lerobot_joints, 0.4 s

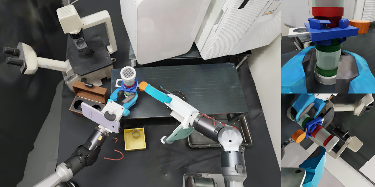R joints -5 58 -50 67 56 -68, 340 -107 291, 66 68 -33, -24 60 76, 76. L joints -44 77 -35 -24 -32 157, 388 -11 193, 83 -56 -6, -56 -83 0, 33. Camera 57 -44 910, 40 -2 -92, -5 -100 0
{"right_j1.pos": -5.5, "right_j2.pos": 57.9, "right_j3.pos": -50.0, "right_j4.pos": 66.6, "right_j5.pos": 55.6, "right_j6.pos": -67.7, "right_grip.pos": 62, "left_j1.pos": -44.1, "left_j2.pos": 77.4, "left_j3.pos": -35.1, "left_j4.pos": -24.1, "left_j5.pos": -31.9, "left_j6.pos": 157.0, "left_grip.pos": 27}

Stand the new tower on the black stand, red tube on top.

{"right_j1.pos": -5.5, "right_j2.pos": 57.9, "right_j3.pos": -50.0, "right_j4.pos": 66.6, "right_j5.pos": 55.6, "right_j6.pos": -67.7, "right_grip.pos": 63, "left_j1.pos": -43.9, "left_j2.pos": 77.8, "left_j3.pos": -35.2, "left_j4.pos": -24.0, "left_j5.pos": -31.8, "left_j6.pos": 157.0, "left_grip.pos": 0}
